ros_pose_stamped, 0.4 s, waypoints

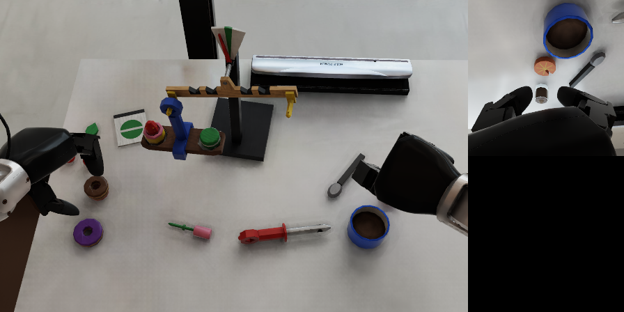R 324 -226 65, 47 -15 -87, 29 96 0, 31, tips -14 58 126, -14 97 123, -48 37 56. L 332 199 51, -21 -45 -87, 91 -41 -1, 51, tips 26 55 123, 29 115 129, 51 42 48. Camera -3 -26 708, 50 2 -87, -2 -100 -4
right_pose: {position: {x: 0.3242, y: -0.2263, z: 0.0652}, orientation: {x: 0.143, y: 0.956, z: -0.039, w: 0.253}}
right_gripper: {position: 0.0310}
right_thumb: {thumb_x: -0.0135, thumb_y: 0.0583, thumb_z: 0.1258}
right_index: {index_x: -0.0141, index_y: 0.0972, index_z: 0.1233}
right_middle: {middle_x: -0.0480, middle_y: 0.0366, middle_z: 0.0561}
left_pose: {position: {x: 0.3321, y: 0.1994, z: 0.0508}, orientation: {x: 0.809, y: 0.528, z: -0.221, w: 0.136}}
left_gripper: {position: 0.0505}
left_thumb: {thumb_x: 0.0264, thumb_y: 0.0552, thumb_z: 0.1229}
left_index: {index_x: 0.0286, index_y: 0.1151, index_z: 0.1290}
left_middle: {middle_x: 0.0508, middle_y: 0.0425, middle_z: 0.0476}

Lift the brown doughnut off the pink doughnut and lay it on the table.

right_pose: {position: {x: 0.3242, y: -0.2262, z: 0.0651}, orientation: {x: 0.143, y: 0.956, z: -0.039, w: 0.253}}
right_gripper: {position: 0.0359}
right_thumb: {thumb_x: -0.0135, thumb_y: 0.0585, thumb_z: 0.1258}
right_index: {index_x: -0.0140, index_y: 0.0969, index_z: 0.1233}
left_pose: {position: {x: 0.3539, y: 0.2004, z: 0.0559}, orientation: {x: 0.769, y: 0.586, z: -0.205, w: 0.155}}
left_gripper: {position: 0.0573}
left_thumb: {thumb_x: 0.0261, thumb_y: 0.0561, thumb_z: 0.1229}
left_index: {index_x: 0.0284, index_y: 0.1144, index_z: 0.1290}
left_middle: {middle_x: 0.0508, middle_y: 0.0425, middle_z: 0.0475}
